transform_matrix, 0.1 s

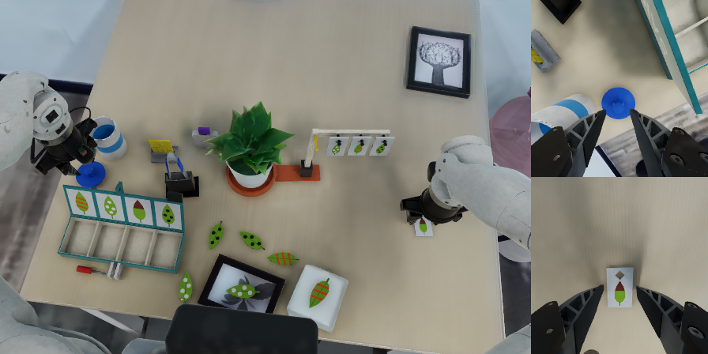R 418 -329 16, 0 0 -100, 13 -99 0, 50. L 443 443 64, 0 0 -100, -87 50 0, 37. Camera 20 -25 988, 43 6 -90, 13 -99 0
right matrix: 0.992 0.126 -0.004 0.418 0.126 -0.992 0.003 -0.329 -0.003 -0.004 -1.000 0.016; gripper: 0.050
left matrix: -0.500 -0.866 0.001 0.443 -0.866 0.500 0.001 0.443 -0.001 0.000 -1.000 0.064; gripper: 0.037

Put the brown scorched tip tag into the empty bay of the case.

right matrix: 0.991 0.131 0.005 0.423 0.131 -0.991 -0.001 -0.328 0.004 0.002 -1.000 0.015
left matrix: -0.500 -0.866 0.001 0.443 -0.866 0.500 0.001 0.443 -0.002 0.000 -1.000 0.064; gripper: 0.038
